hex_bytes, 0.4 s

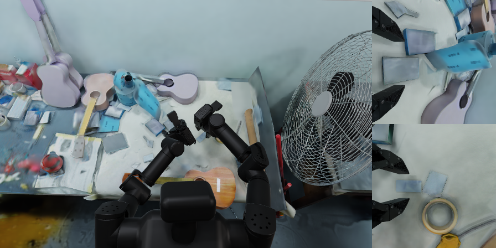R 123 1192 606, 7 99 9, 71 1 -70, 58. L -74 1186 647, -38 70 60, 81 -7 59, 96. Camera 1249, 1 87 49, 100 -1 0

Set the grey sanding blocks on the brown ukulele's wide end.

7E87C38C87FC7C185C7987A688E8B48117F27DF1B6
